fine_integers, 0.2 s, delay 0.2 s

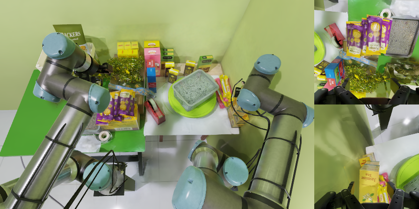R 325 -423 287, 10 -26 -96, 28 93 -22, 74. L 417 293 402, 40 -6 -91, -5 99 -9, 87. Camera -83 43 1013, 48 -1 -88, -3 -100 -1
32518,-42344,28655,4000,29552,-3709,7360,41700,29328,40249,-959,27285,-1037,8695

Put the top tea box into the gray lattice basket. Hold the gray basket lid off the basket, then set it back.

32515,-42336,28656,3998,29545,-3716,7422,47485,13330,34280,-4107,29026,-1687,8760
